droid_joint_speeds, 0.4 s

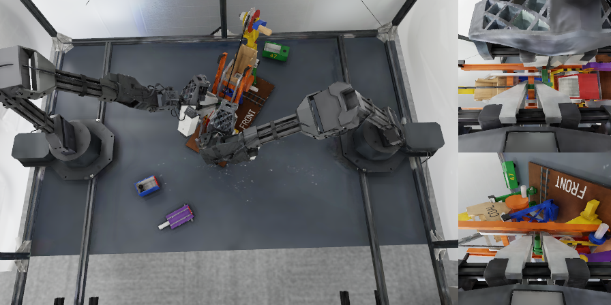R joints 8 42 -18 -49 99 -138, 79 -8 116, 79 -29 -54, -48 27 -84, 9. L joints 14 2 44 7 -20 61, 104 21 142, 17 -87 -45, -50 32 -81, 9. Camera -319 -13 968, 30 1 -95, -2 -100 -1

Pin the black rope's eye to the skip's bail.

[0.00, -0.02, 0.03, 0.02, -0.04, 0.03, 0.62, 0.00, 0.00, 0.00, 0.01, -0.01, -0.01, 0.61]
